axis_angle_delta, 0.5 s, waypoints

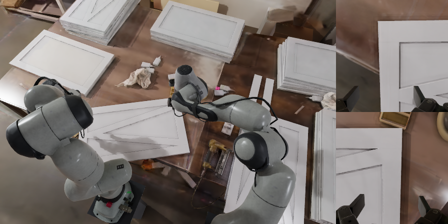R 553 134 121, 2 -1 -100, 50 -87 1, 88. L 265 672 110, -1 0 -100, 49 -87 0, 88. Camera -43 -15 1203, 44 17 -88, 36 -93 0

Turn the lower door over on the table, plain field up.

right position: -0.3 0.5 -1.3; rotation: 0.02 0.99 -0.15 1.2
left position: 0.0 0.0 0.0; rotation: -0.65 0.13 0.75 0.1
